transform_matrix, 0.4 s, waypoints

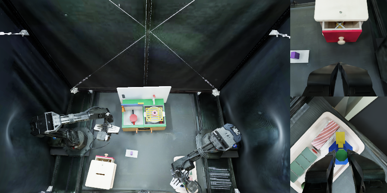R -251 -248 91, -38 -38 -84, -69 72 -1, 19. L -10 238 159, -56 7 -82, 13 99 0, 0. Camera -219 17 1239, 44 -1 -90, 1 -100 2
right matrix: -0.612 -0.694 -0.378 -0.251 -0.580 0.719 -0.382 -0.248 0.537 -0.014 -0.843 0.091; gripper: 0.019
left matrix: -0.816 0.127 -0.564 -0.010 0.106 0.992 0.070 0.238 0.569 -0.003 -0.823 0.159; gripper: 0.000

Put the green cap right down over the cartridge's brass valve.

right matrix: -0.612 -0.695 -0.378 -0.251 -0.580 0.719 -0.383 -0.248 0.538 -0.015 -0.843 0.084; gripper: 0.000
left matrix: -0.816 0.128 -0.563 -0.010 0.108 0.992 0.070 0.238 0.567 -0.004 -0.823 0.159; gripper: 0.001
